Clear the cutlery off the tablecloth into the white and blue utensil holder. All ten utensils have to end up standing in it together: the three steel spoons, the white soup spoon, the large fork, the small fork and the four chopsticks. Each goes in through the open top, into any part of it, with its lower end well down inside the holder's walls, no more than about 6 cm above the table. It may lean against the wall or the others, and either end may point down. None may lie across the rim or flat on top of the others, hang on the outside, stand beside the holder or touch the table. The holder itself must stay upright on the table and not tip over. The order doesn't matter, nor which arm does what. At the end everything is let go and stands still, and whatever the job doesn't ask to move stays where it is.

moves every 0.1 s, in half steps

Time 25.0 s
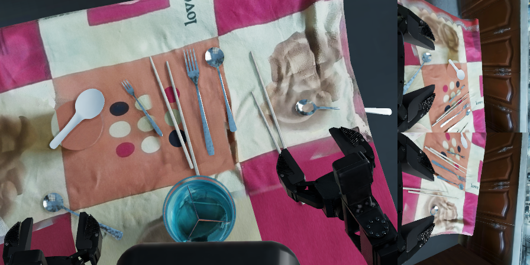C580 R545755295468557576591496541083e592687171 L436756261491558581599500512083e453686132

L497504512500500500460
L495508524498502499460
L492516543489512501460e426548539
L489520559483522501467e394566565
L483516574477534506484
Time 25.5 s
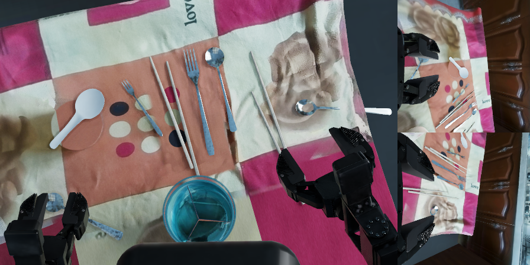C580 R545755295468557576591496541083e592687171 L435762269500567574600500500037e440695142

L480518577471540508492
L475518580469544512500
L477518579469544512500
L479524573469544514500
L479524571468544516500
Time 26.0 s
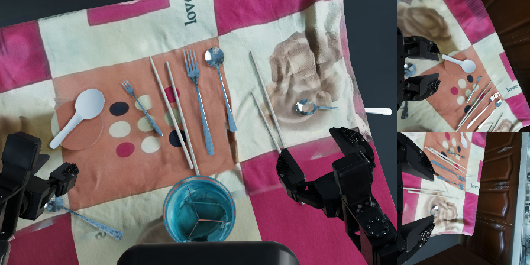C580 R545755295468557576591496541083e592687171 L431770285518587546592502462033e410703180

L481528559468540516500
L481528553472536517500
L484528539477530514500
L487526530482524511500
L489522518490514507500
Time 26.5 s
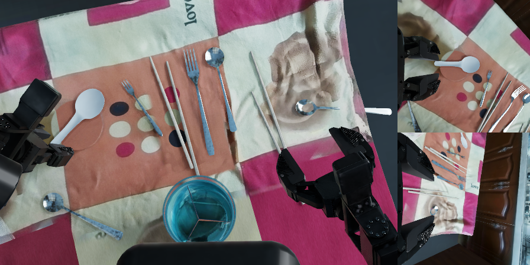C580 R545755295468557576591496541083e592687171 L428777294517596521579499438033e399695209

L495520511496506505500
L501512504
L504504501
hold
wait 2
L497508503
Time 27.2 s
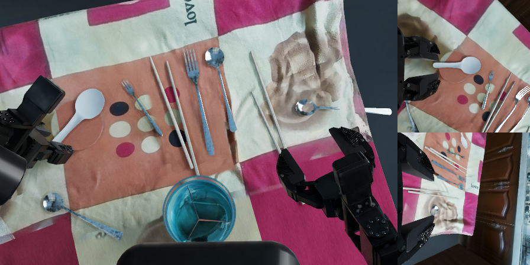C580 R545755295468557576591496541083e592687171 L428779295516597520578500437033e399694212

L494516505
L495524503
L497528503
L498526499
L499524498
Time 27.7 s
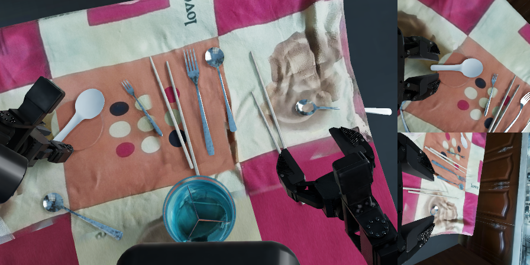C580 R545755295468557576591496541083e592687171 L427785296516597520578500437033e400695212

L501516498
L501510496
L501506498500502500467
L501506498500502500467
L499504498498500499477
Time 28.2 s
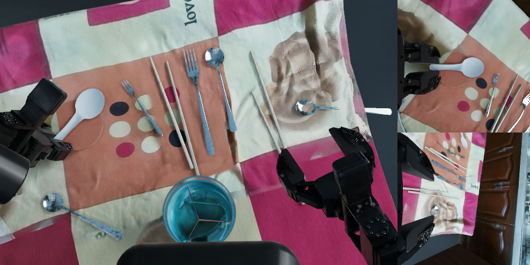C580 R545755295468557576591496541083e592687171 L427786296517596520577500436017e401696212

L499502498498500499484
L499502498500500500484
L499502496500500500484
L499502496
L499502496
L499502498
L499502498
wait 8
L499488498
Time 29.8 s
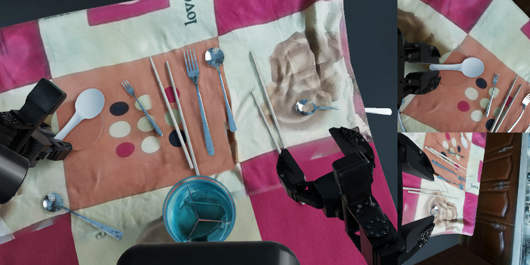C580 R545755295468557576591496541083e593687172 L427786296517597520577500436017e401696212

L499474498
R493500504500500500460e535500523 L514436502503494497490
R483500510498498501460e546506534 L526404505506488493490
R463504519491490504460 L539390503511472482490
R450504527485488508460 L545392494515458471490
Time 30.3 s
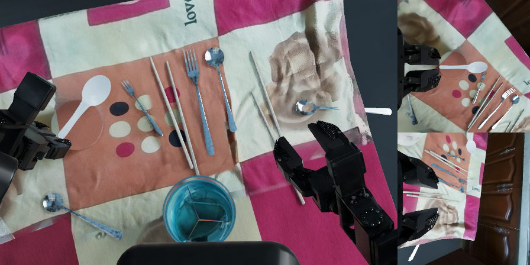C580 R540757297464561571590500544043e598691179 L432768294521594525586495449005e400696209

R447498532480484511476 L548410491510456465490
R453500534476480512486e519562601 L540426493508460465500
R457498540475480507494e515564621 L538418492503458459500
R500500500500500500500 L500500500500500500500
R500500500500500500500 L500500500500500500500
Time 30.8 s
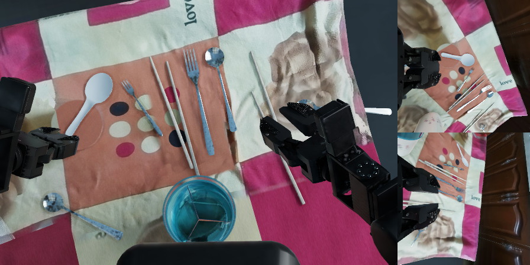C580 R532758301453567557584513553025e600701194 L438760292530590532592483464000e401699203

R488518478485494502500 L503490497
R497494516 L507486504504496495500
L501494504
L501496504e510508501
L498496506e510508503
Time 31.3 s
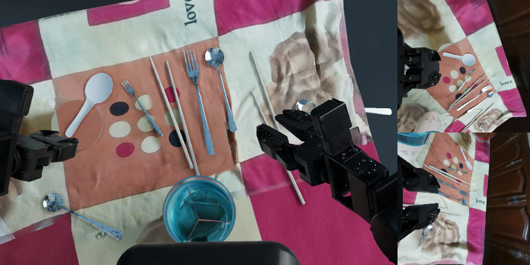C580 R531759300452569554583515554025e600702196 L438759291530589533592481466000e402700202

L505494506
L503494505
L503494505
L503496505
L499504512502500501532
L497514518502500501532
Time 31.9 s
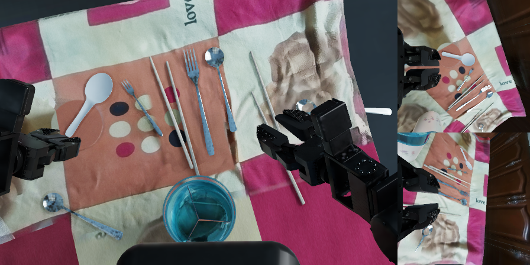C580 R531759300452569554583515554025e600702196 L438760292531589533592481466013e403700203

L491536533501506502526
L489550547501514502511e462454539
L484556554497524516500e473454571
L484556556495530530500
L499542548497522530500
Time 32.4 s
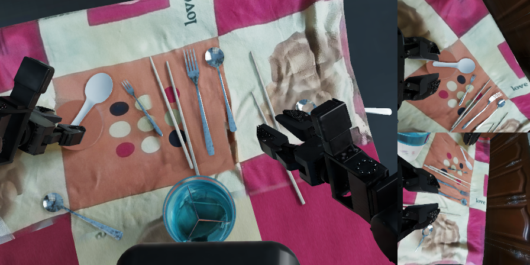C580 R531759300452569554583516554025e600702196 L435774303524594526587492452031e399693216

L504534530496512528500
L504524514497506518500
L507514510500502508500
L502506507
L504498507e497490512
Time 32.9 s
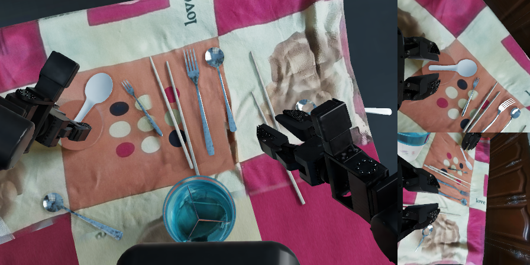C580 R531759300452569554583516554025e600702196 L435779305514596523586500449031e404694223

L504496507e495490509
L498494506
L500496506
L502496507
L503496505
L503496505
L502494507
L502494507
L503496505
L503496505
L502494507
L502494507
L503496505
L503496505
L502494507
L502494507
L503496505
L503496505
L503496505
L503496505
L502494507
L503496505
L501496504
L503504505
L503512505
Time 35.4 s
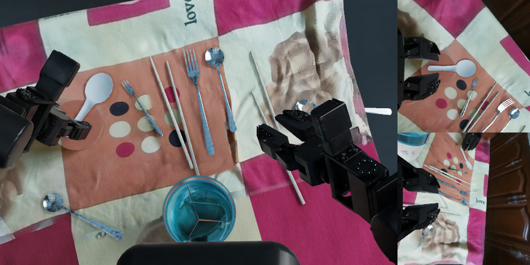C580 R531759300452569554583516554025e600702196 L435780306513596524586501449031e403693224

L505524504
L506528502
L506526500
L504522499e502496509
L504514501e500494508
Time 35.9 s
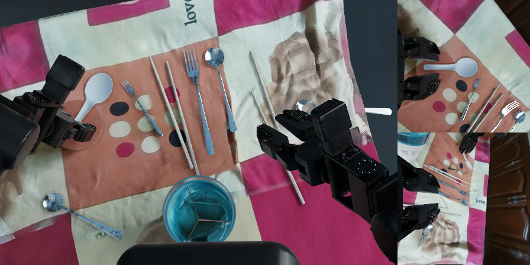C580 R531759300452569554583516554025e600702196 L436786306514596524586500449031e404693225

L498506501
L497502503500502500468
L499502502500502500468
L497500503499500502477
L497498503499500502482
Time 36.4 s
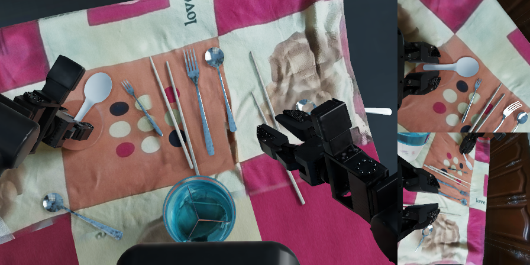C580 R531759300452569554583516554025e600702196 L436787306514596523586500448018e404693225

L499498502500500500482
L501498502500500500482
hold
L501486502
L501472502
L509436498506496495490
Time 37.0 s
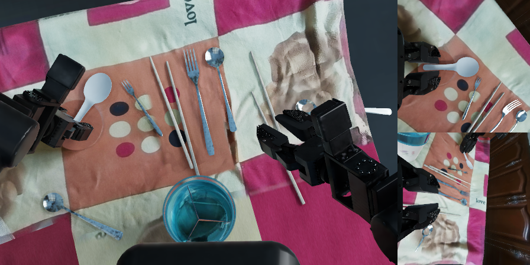C580 R531759300452569554583516554025e600702196 L436783305514596523586500449018e403693224

L511410491509492492490
L521402479515482477490
L529402471521474464490
R496498507e508504517 L528412462519468456490e469502385
R492498514e505510526 L530416463514466450490e471492385
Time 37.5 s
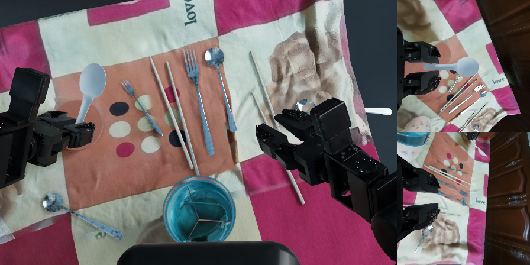C580 R530759301452569554583516553025e600703199 L444759299533585540592481466018e397694204

R481498528492494498500 L529422458504468449490
R469498535484492497500 L537422459499472446490
R467494549483490495500 L541424460491474445490
R464498546476488495500 L541428458482476447490
R467498541479490494500 L547430460475478449490
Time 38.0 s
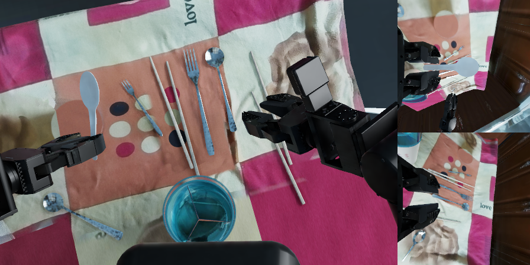C580 R523760308451580536579523557025e592713222 L455739288560566545577437491018e396693186

R470498537483494493500 L549436460471478450490
R471502527485496494500e512484610 L554440457462478451490
R485510529484498489500e516476604 L555446454455478454490
R478516531483498487500 L564452452450478456490
R468520530482498484500 L568460451445478459490
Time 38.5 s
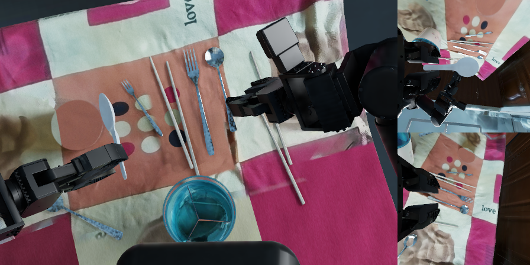C580 R516762314457588522579525556025e588711248 L469724277576553538542416534018e396690178

R461522528480500482500e453478599 L572466452442476462490
R461524528479504479500e446474593 L572472452439474466490
R457530525480510475500 L572482454438472470490
R456532523481514474500 L571486456437470471490
R454534516483518474500e438470563 L570494460438468476490e570550458
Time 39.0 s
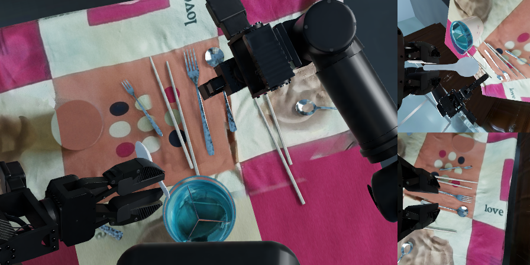C580 R506768320477597508588517545025e573705268 L486719267580551530505443582018e401692169

R458536517485522473500e440466556 L567500463440468478490e592568464
R467536513489522472500 L562504472445468480490
R468532509491524474500 L555512476450470486490
R476530505493520481500 L545524480463478491490e576546495
R480528505494516486500e468476524 L539530486473486494490e578540491
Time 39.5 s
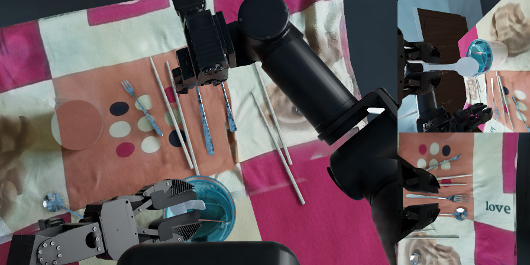C580 R497777322497600501597502526025e558700276 L498725261579555528477485596018e419704164

R491522504496510493500e491476524 L525528493483490495490
R500516506502502494500 L513520498494496498490
R503510503 L504510501
Le514504494
R497498503 Le514504496
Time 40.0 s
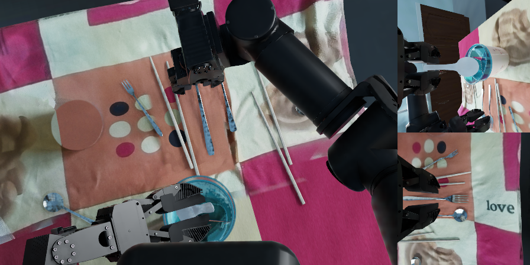C580 R497780323500600500597500523025e557697279 L501728260579555527474490596018e425707163

hold
hold
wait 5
R501508498 L500516500
R502516499 L500530500
R505524497500502500500 L501558498
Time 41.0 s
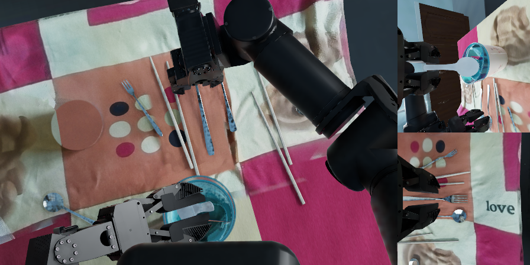C580 R497781323500600501597500523025e556697279 L501732260579555528474489596018e426707162

R505528497e506492508 L501578496e521496477
R505528497e505488512 L498588493e525500480
R510522503 L499586498
R504514501 L498570499
R502508499 L501556498
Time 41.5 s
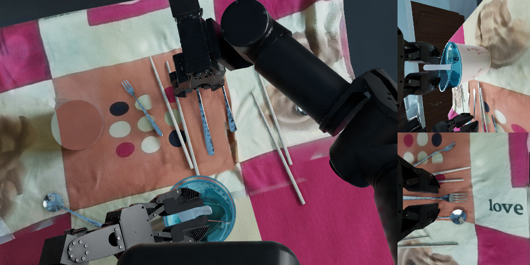C580 R497787323500600501598500522025e557696280 L500752260579555527474490596018e429706159

R500504500500500500476 L502534501
R500502500500500500476 L502520501e517506499
R500502500500500500484e504492509 L501506502e518504497
R500500500500500500493e504492509
R504500501501500498492
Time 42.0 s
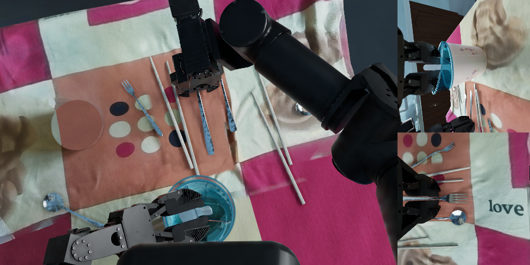C580 R497787323500600501598500522009e557695281 L501756260579555527474490596018e431707159

R502500499500500500493
hold
hold
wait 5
R500486500 L500500500500500500514
R500472500 L500500500500500500507
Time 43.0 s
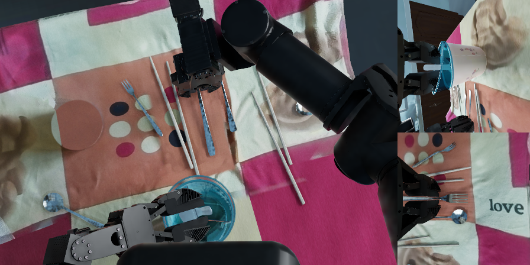C580 R498785322500600500598500522009e560695281 L501756260579555527474490596022e431707159

R499438502503496505492 L493490496500500500505
R500410500504492509492 L485482494
R501394496512482522492 L461460497503504503500
R498388491521472535493e616482496 L441444504507506506500
R502392480523466542492e627476487 L429452538517518520500e465506536
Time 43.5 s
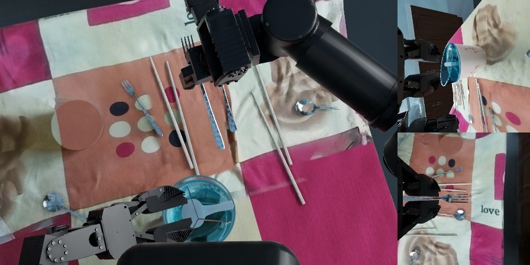C580 R498762321480598508592516536009e578694279 L492748260578557525479486597025e426705160

R500396471525464543492 L429468565526528533500e451516577
R500402458525466543492 L436486590530532540500
R503402455527468543492 L445504590528534541500
R500408442528468541493 L457518592523536542500
R502412434526470539492 L459526592520534545500e445488632
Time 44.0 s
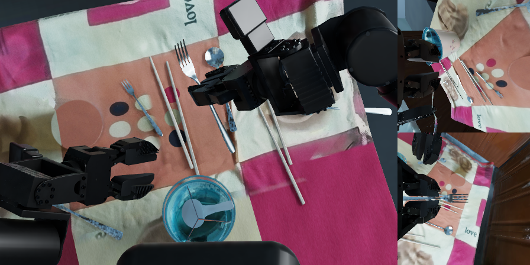C580 R498738310441579517566535567009e605689267 L478748281561577519516464592025e415708186

R499418423526472541492 L465532592516534546500e455478633
R501424419528474539492 L466538588512534545500
R497438401527474537492 L473544586508536544500
R497444395527476537492 L478548583506536545500
R496458386525476536492e559448390 L479552581502534544500e515462629
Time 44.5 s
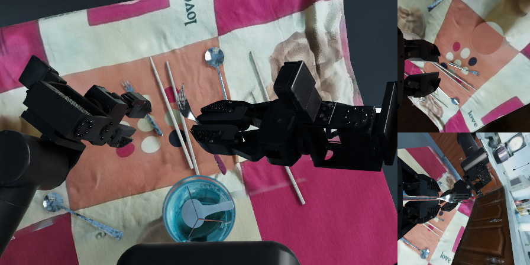C580 R497720288414547517534531589009e627677243 L470761302530595511557473578025e413703217

R496468378525476534492e539464388 L482556578498534543500e523454629
R496480384523480529492 L480556569495534540500
R496490391521482527493 L485554558492532535500
R497502410513488518493 L487548544495524526500
R499514425505494512492 L492544535495516517500
